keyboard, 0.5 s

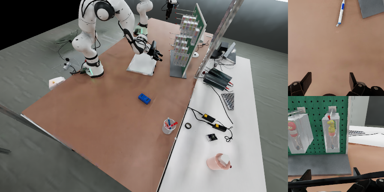R 232 709 1036, 90 40 -15, -16 -2 -99, 85. L 338 559 1691, 0 100 0, -46 0 -89, 76. Camera 876, 4 80 60, 100 -6 0

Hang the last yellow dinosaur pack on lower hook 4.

esc
